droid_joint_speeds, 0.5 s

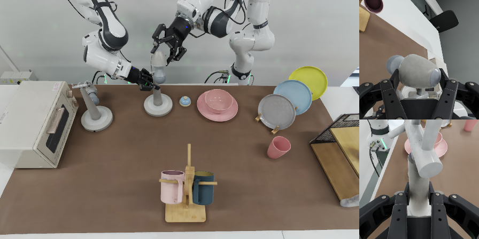R joints 35 -32 -14 -162 66 131 -116, 306 -119 160, -5 82 -56, 100 6 1, 32. L joints -7 -25 -48 -132 -14 177 -65, 408 -92 402, 70 -56 -44, -4 -65 76, 69. Camera 1044 -46 887, -59 4 -81, 3 100 3

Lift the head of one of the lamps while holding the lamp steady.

[-0.01, 0.00, 0.01, 0.00, 0.00, -0.01, 0.00, 1.00, 0.24, -0.60, -0.32, -0.12, 0.00, 0.19, -0.03, 0.66]
